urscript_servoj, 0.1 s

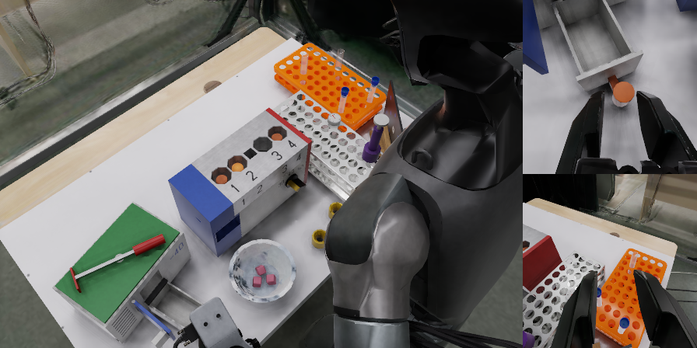R joints 17 -57 -29 -20 53 19 40, 259 -250 243, 79 49 -38, 52 -86 -2, 30. L joints 37 46 -1 0 -37 -8 -12, 117 281 30, 70 -11 -71, -16 -99 0, 27. Camera -75 345 773, 41 -36 -84, -66 -75 0
servoj([0.2976, -0.9963, -0.5128, -0.3420, 0.9165, 0.3320, 0.6925]) # right
rq_move(163) # right
servoj([0.6384, 0.7974, -0.0139, -0.0043, -0.6424, -0.1384, -0.2156]) # left
rq_move(171) # left

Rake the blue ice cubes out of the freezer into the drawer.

rq_move(162) # right
servoj([0.7040, 0.8287, 0.0207, -0.0843, -0.6717, -0.1248, -0.1998]) # left
rq_move(168) # left
